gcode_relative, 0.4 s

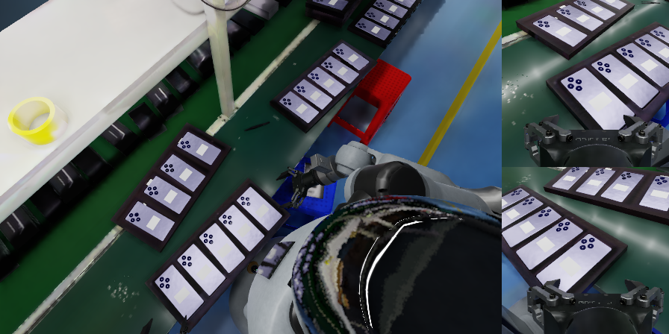R 197 -226 64, 47 50 -73, 63 -77 -11, 102. L 230 278 65, 41 -56 -72, -73 -68 11, 102. Camera 100 51 971, 24 -31 -92, -79 -61 0

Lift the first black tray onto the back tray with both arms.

T1 G91 G1 X-16.3 Y17.8 Z-11.1 A0.0 B1.7 C3.6 S101.8
T2 G91 G1 X-12.4 Y-9.1 Z-12.1 A0.1 B2.2 C-4.8 S101.8
